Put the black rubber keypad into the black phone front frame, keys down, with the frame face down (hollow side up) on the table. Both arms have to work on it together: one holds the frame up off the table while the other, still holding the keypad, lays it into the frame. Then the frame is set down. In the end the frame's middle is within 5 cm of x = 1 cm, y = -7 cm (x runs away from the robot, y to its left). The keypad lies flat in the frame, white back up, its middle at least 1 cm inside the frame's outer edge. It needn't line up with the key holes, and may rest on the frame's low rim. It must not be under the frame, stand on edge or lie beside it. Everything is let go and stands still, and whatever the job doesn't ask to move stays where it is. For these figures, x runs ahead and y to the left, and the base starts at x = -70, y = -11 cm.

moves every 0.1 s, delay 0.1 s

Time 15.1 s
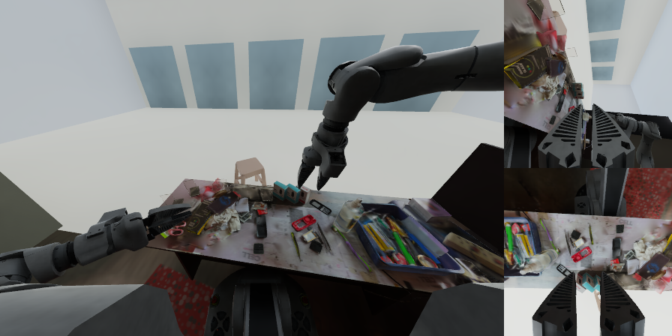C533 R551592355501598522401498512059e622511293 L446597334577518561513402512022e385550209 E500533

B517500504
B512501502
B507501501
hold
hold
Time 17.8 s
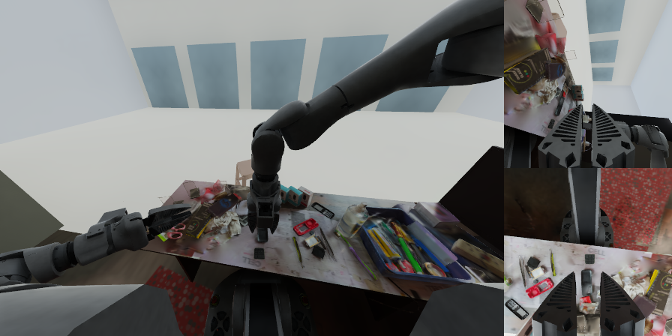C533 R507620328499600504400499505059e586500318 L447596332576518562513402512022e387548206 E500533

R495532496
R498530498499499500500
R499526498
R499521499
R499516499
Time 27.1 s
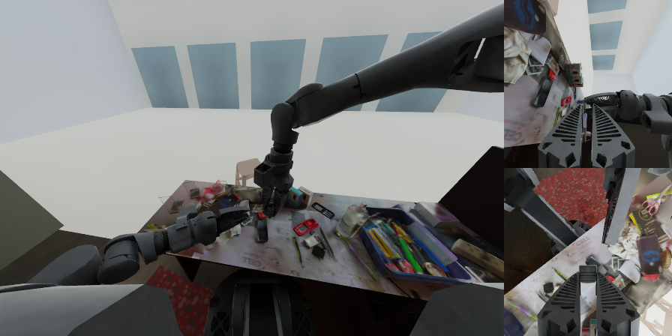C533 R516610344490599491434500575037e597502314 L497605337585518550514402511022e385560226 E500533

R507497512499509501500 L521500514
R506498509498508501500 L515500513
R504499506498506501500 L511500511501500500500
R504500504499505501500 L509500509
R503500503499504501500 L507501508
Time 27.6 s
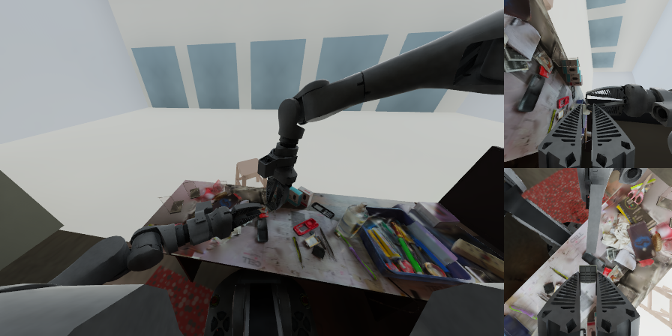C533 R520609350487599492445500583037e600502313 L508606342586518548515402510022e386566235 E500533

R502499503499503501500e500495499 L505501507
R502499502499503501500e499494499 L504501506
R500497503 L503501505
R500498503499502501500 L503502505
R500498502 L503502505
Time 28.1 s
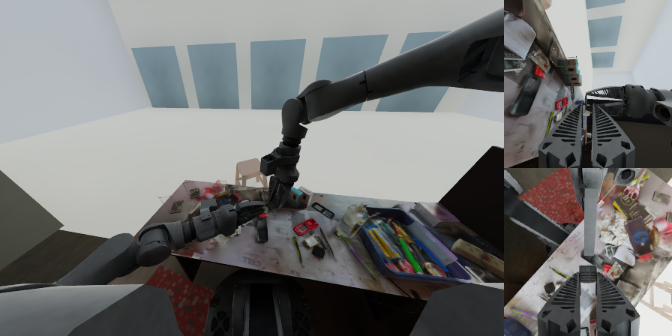C533 R521609352486599492448500586037e600502312 L510606343586517548515402509022e388569237 E500533

R500499501499502501500 L503502505
L502502504
L500501502
Re498496500 L498501501
Re498496500 L498502501
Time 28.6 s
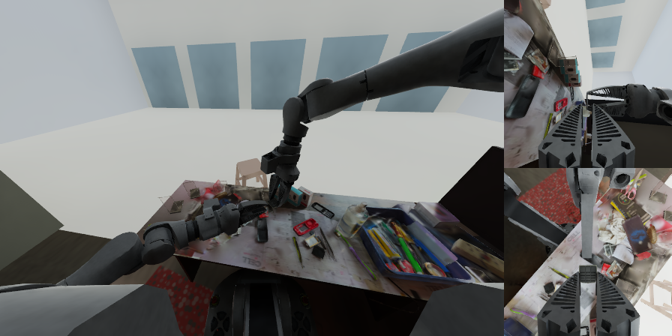C533 R522609353486599492450500587037e600502312 L512606345586517548515402509022e388570238 E500533

R498498500 L499502501
L499502500
hold
hold
hold
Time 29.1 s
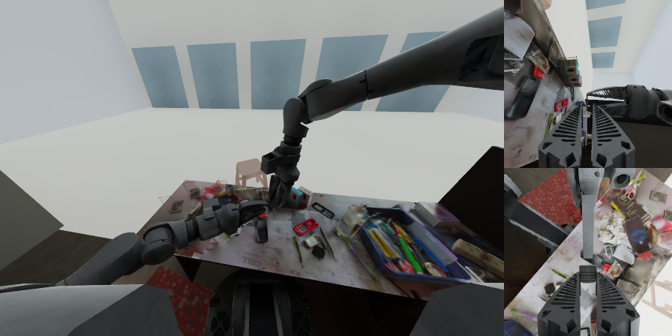C533 R521609352485599492450500587038e600501312 L512607345586518548515402509022e389571238 E500533

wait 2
L506502504
L511503507
L509501508
L507499508
L507500506
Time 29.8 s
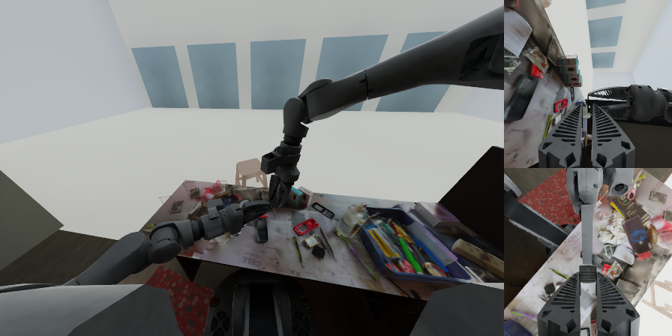C533 R521609352485599492450500587038e600501312 L515608346586518548515402510022e390573240 E500533

L506500506
L505500505
L505500505
L503500503
L503500503
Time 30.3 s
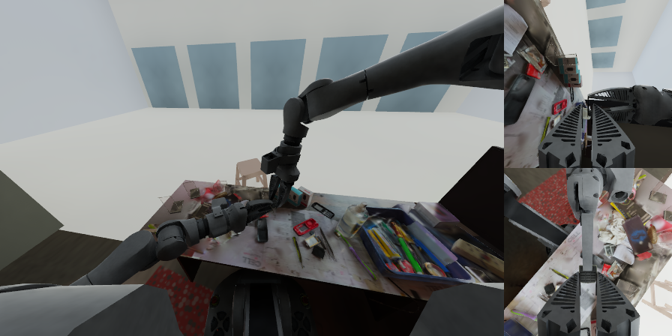C533 R521609352485599492450500587038e600501312 L518608348586517548515402509022e392576243 E500533

L504501504
L504500504
L502499503
hold
L500500501500500500494
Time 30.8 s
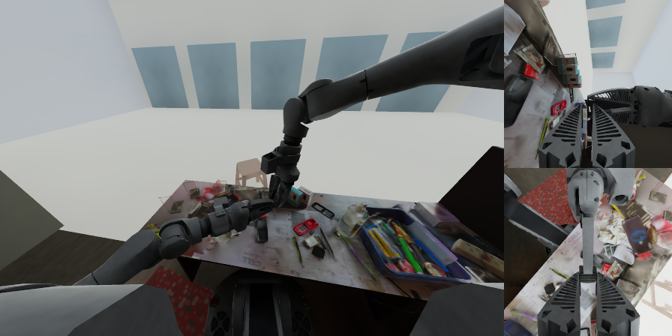C533 R521609352485599492450500587038e600501312 L519609349586517549515402509022e393577244 E500533

L500500500500500500494
L501500500500501500490
L501500500500501500491
L501499499500500500493
L500500498499500500495
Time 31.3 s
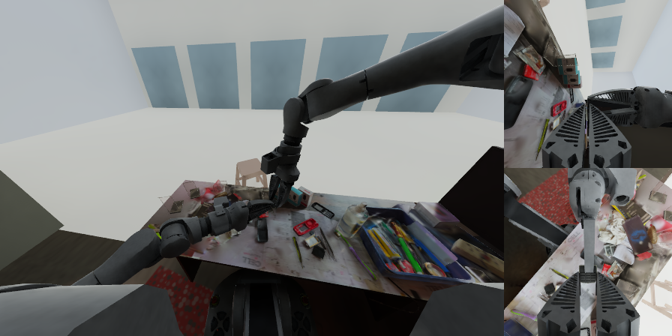C533 R521609352485599492450500587038e600501312 L519609350586517549515402509003e393577244 E500533

L500500499
hold
hold
L500500499500500500504
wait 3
R500500501500500500523
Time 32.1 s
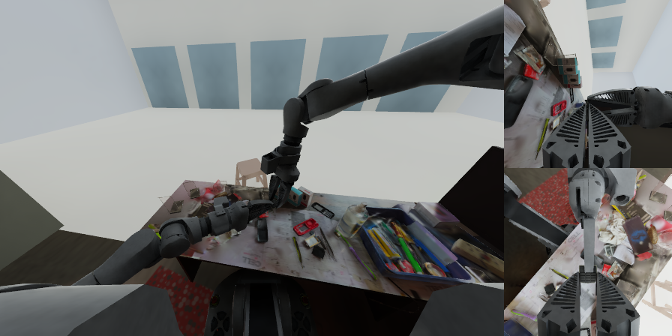C533 R521609352485599491450500587038e600501312 L519609350586518549515402510003e393577244 E500533

R500500501500500500523
R500500500500500500514
hold
hold
hold
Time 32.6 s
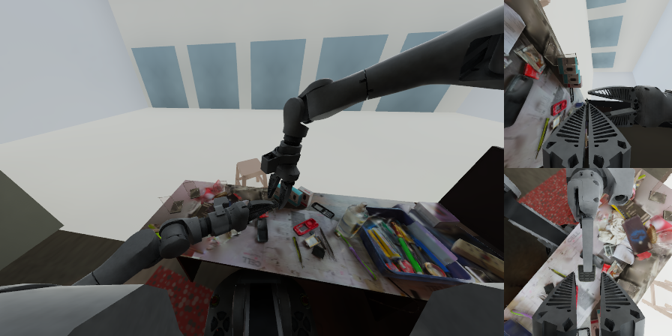C533 R521609353485599492450500587059e601501311 L519609349586518548515402510003e392575242 E500533

hold
R510498504500501499500 L489499494
R520497509500502499500 L478498488
R530497515501508499500 L478500482
R534498515501513499500 L480501482
R527498512501512499500 L486501485
R526499510501513499500 L495502491517505510500
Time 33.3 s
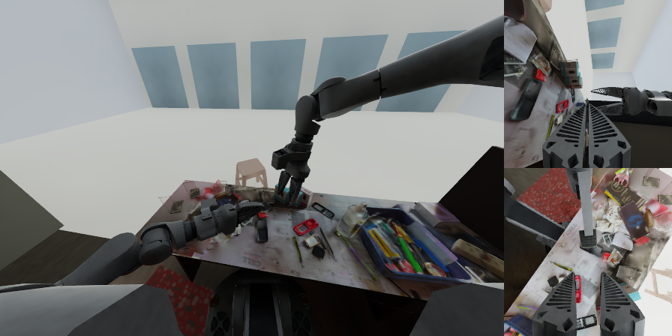C533 R533608358486599494460500592059e605501308 L509607345585518549516402509003e388569237 E500533

R532501510500516498500 L500501496536508521500
R523500506500512499500 L501499498526506515504
R522500507500513499500 L501497499526505514500
R530502508500516499500 L499499501538507522500
R523502506500512499500 L500497500526505515500
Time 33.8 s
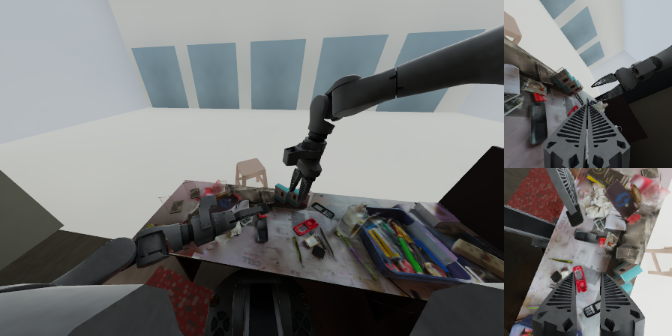C533 R546608362488599497482500598059e610501304 L508609343585519549542419459000e387567235 E500533

R523501506500512499500 L501497500526506514500
R531501508500516498500 L501499500538508521500e501501499
R523501507500512499500 L501497500526506514500e501502498
R523501507500513499500 L501496499526506514500
R531502508500517498500 L500499500538508521500
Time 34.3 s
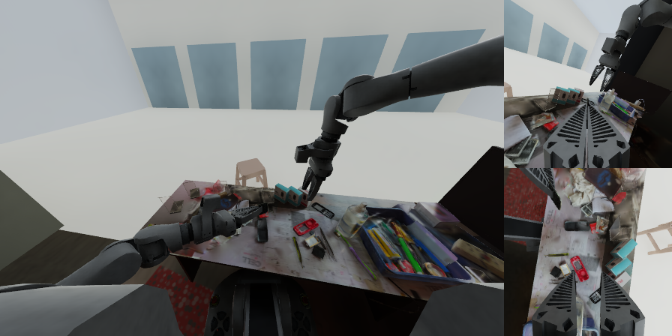C533 R559609365490600500506500600059e614503301 L507609344584520550553473420000e386566235 E500533

R524501506500512498500e506509496 L501498499527506514500
R523501506499512499500e506510497 L501498499527506515500
R532504507499516498500 L501499500538508522500
R524503505500512499500 L500497501527505514500
R523503505499512499500 L500496501527505514500e501503501
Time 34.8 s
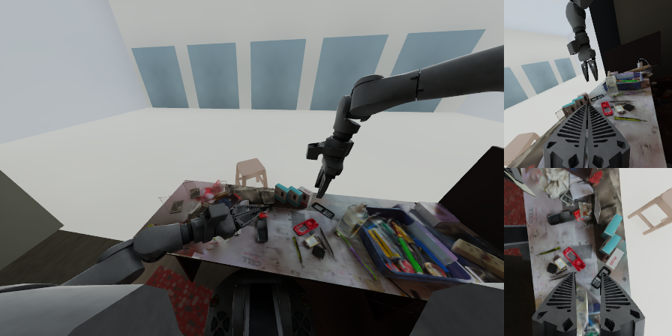C533 R572610369494600502527499596059e617505300 L507609344584519550543533416000e386566237 E500533

R530504506499516499500 L500499501538508522500
R523504505499512499500 L500497501526506514500
R522507504499512499500 L500497501527506514500
R528511505498516498500 L500499501539508522500
R521508504499512499500 L501498499526506515500
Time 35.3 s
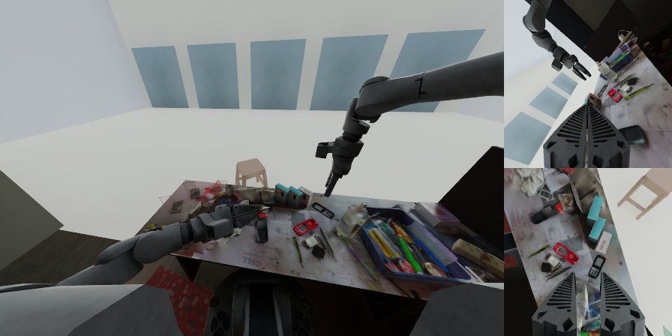C533 R586612373497600502551499586059e617508300 L507609345584518551510588453000e386565238 E500533

R517515503499512499500 L501497500526506515500
R519523504498516499500 L501498500538508522500
R516519501498512499500 L501497499526506514500e501502497
R509523499498512499500 L502498498505502507500e499499499
R507531501498516499500 L501499499497500507500
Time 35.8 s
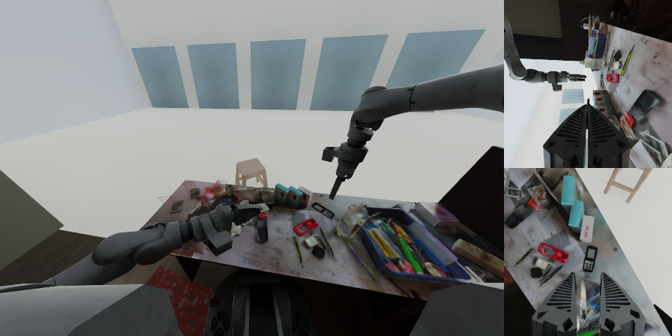C533 R593619375499600502566499575059e616514302 L507608345584518551485598490000e385564239 E500533

R507526497497511499500 L500498500497500505500
R504526494498507499500 L500499499496500506500
R499526498499505500500 L500499500495500507500
R501528495498505500500 L501498500496500507500
R499522497499504500500e496505504 L500497502497500506500
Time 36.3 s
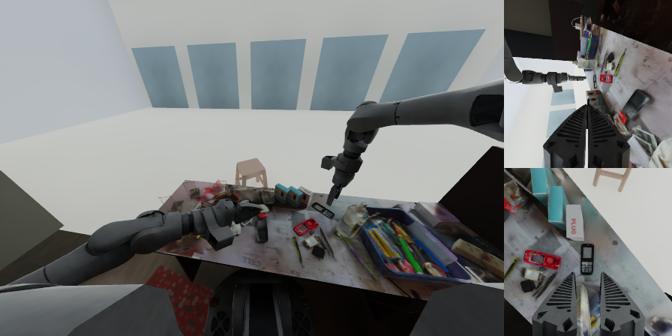C533 R596633375501600500578499563059e614522305 L507608345581533549472594482000e383560241 E500533

R498517498e496500503 L500497501498500504500
R499510503 L500497502498500505500
R499508502 L500498501497500506500
R499510499 L500497502497500505500
R499509498 L500497501498500504500
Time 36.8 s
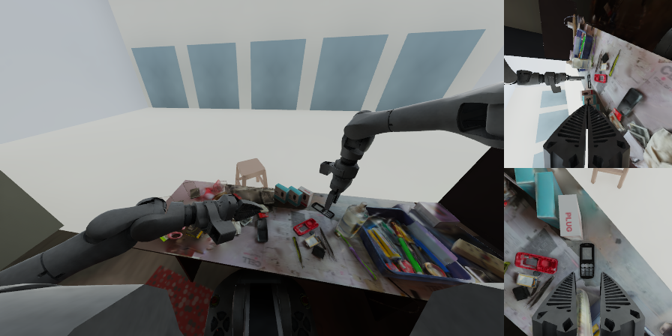C533 R595639375501600500579499562059e613524307 L507607345577543547463590478000e382557245 E500533

R499508499 L500498501498500503500
R499507499 L500498501498500503500
R499507499e497496502 L500498501498500503500
R498507499e497495503 L500498501498500503500
R498500505
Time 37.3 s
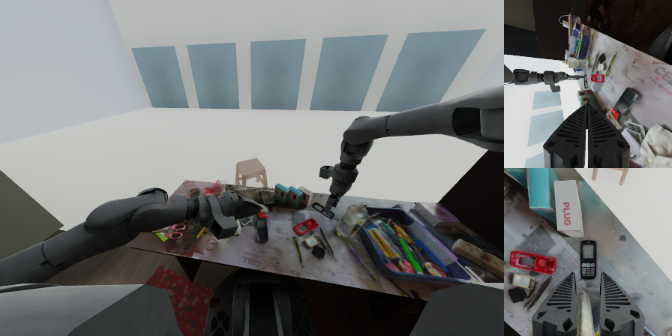C533 R596643373501600499579500561059e613524307 L507607345575549545459587475000e382555248 E500533

R499499503 L500498501
R499500500
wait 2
R498507500 L500499501496500507500
R498513500 L500498500494500512500
R498512499 L499490506498500510500
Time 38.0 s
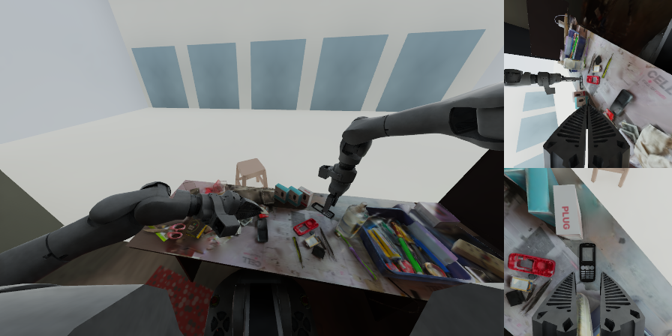C533 R595645375501600500579500562059e612524307 L507608343570559541450581469000e382554252 E500533

R498510499 L499490507499500506500e504506516
R498509500 L500494505499500504500e504509512
R498509500 L502494503499500503500
R498507500 L501495502499500503500
R498505501 L501495502
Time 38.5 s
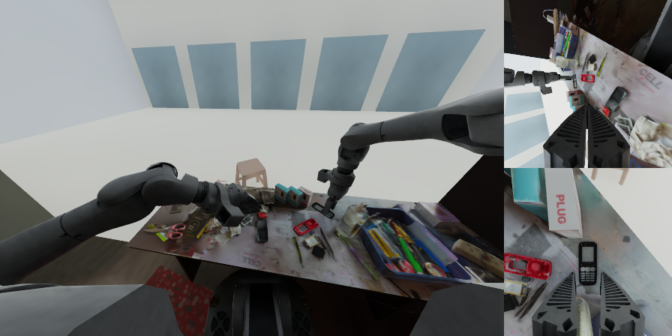C533 R595649374501600499579500562059e611527308 L506607345564566539444575466000e383555260 E500533

R498504501 L501496502
R498504501
R498504501
R498503501
R498503501
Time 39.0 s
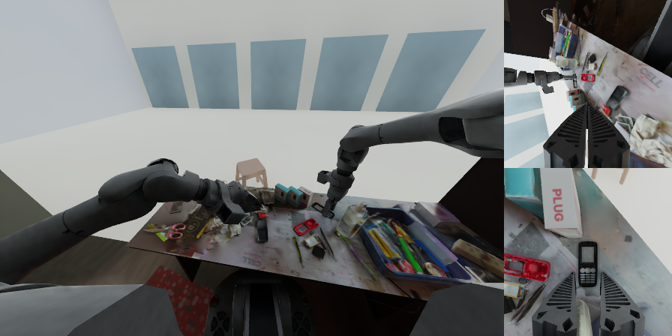C533 R595651374501600499579500561059e611528308 L506605345564566540443575466000e383555261 E500533

R498503501
R498502501
R498501501
R498500501
R498500501
hold
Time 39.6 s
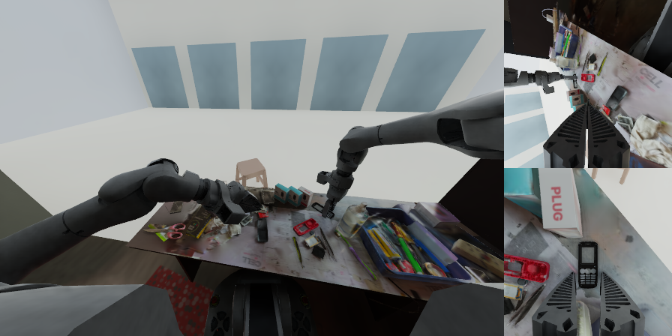C533 R595651374501600499579500561059e611528308 L507605345564566540443575466000e383555261 E500533

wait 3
R500500500500501500495 L500500500499500501507
R500500500500501500495
R501500499500500500493 L500498502
R501500499500500500493
R501500499500500500493
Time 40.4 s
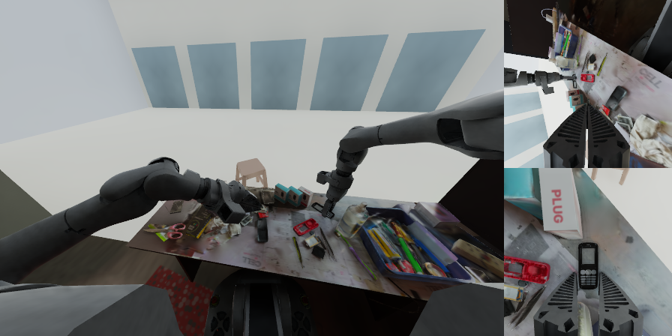C533 R595651375500600500579500561050e611529308 L507605345563567539443574466000e383555262 E500533

R500500500500500500493
R500500500500500500493
R500500500500500500493
R500500500500500500495
R500500500500500500495
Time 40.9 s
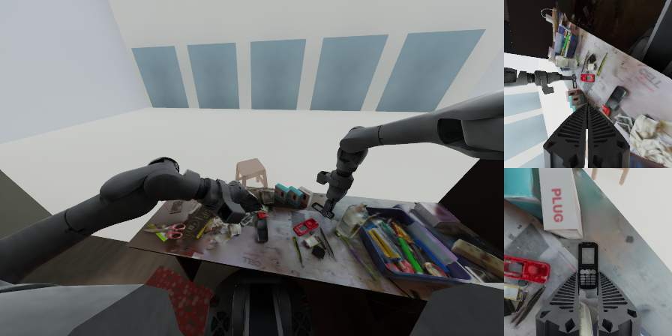C533 R595652374500600500579500561045e611528308 L507606345563567539442574466000e383555262 E500533

R500500500500500500507
hold
R500488500
R500476500
R501466500
